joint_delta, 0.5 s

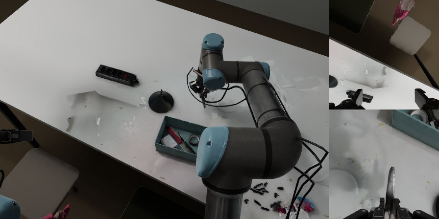R joints 86 -52 74 -112 -90 -10, 728 -225 85, -1 1 -100, -10 100 1, 17. L joints 72 -126 112 -102 -82 -16, 373 364 414, 47 -1 -88, -1 100 -1, 87. Camera 2 -31 1105, 54 -2 -84, -4 -100 0

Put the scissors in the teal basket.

R500498500500500500483 L500500500500500500501
